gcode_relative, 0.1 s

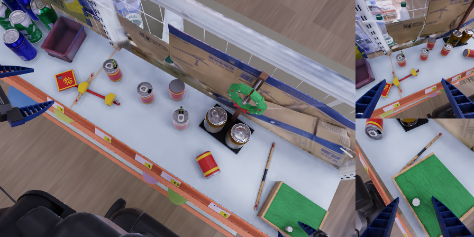R 287 -316 64, 38 52 -76, 80 -59 0, 62. L 238 419 277, 75 -33 -57, -37 -93 4, 102. Camera 201 4 843, 25 15 -96, 52 -85 0

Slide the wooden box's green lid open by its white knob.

T1 G91 G1 X-0.3 Y0.3 Z-1.6 A0.1 B0.1 C0.0 S51.3
